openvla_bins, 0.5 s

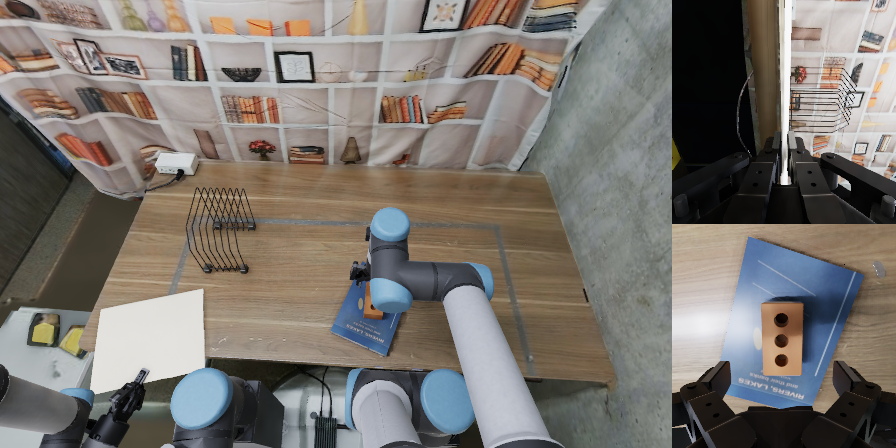R 109 162 945, 0 56 83, 99 10 -7, 85. L -514 406 957, 33 -78 52, -1 -56 -83, 4. Camera 1023, -1 -56 -83

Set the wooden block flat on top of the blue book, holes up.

128 128 129 128 128 128 255 128 128 128 128 128 128 0
